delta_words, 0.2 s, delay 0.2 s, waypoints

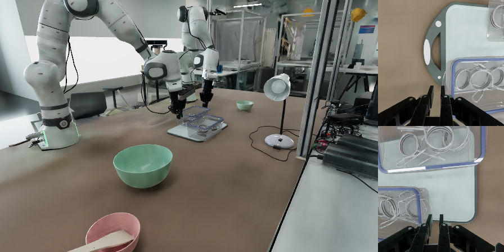R -55 382 1162, 12 98 16, -59 20 -78, 17. L 101 383 1369, -13 98 -16, -57 -21 -79, 16. Camera 465, 0 36 93, 100 1 0

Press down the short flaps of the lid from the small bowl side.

R right 5 down 4 away 4 ccw 1 close 1 L down 1 near 1 tipnear 1 cw 1 open 1
